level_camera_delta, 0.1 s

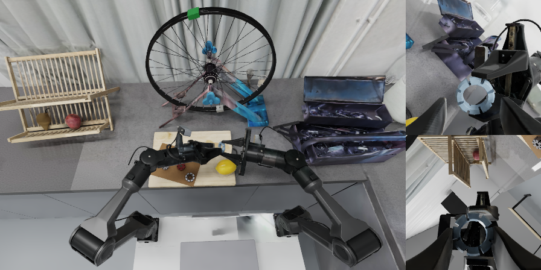R 63 646 329, -94 14 30, -12 70 -71, 37. L 29 646 326, 93 23 29, 37 -64 -67, 48. Camera 904, -1 86 51, 100 2 0

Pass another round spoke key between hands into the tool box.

R521498496501500499463 L465511495500494510501
